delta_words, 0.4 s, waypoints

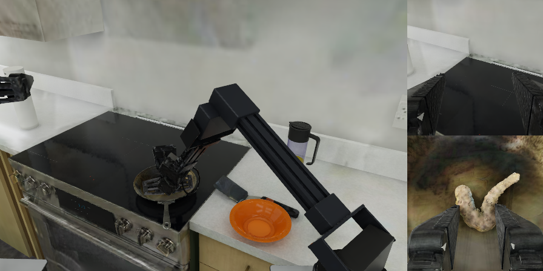R -120 620 810, -14 62 77, 98 -1 19, 33. L -391 188 608, -3 4 100, 100 0 3, 66. Camera 639, 0 46 89, 100 0 0

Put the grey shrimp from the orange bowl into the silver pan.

R left 1 up 3 away 7 tipaway 1 cw 1 tipleft 1 close 6 L right 0 tipaway 0
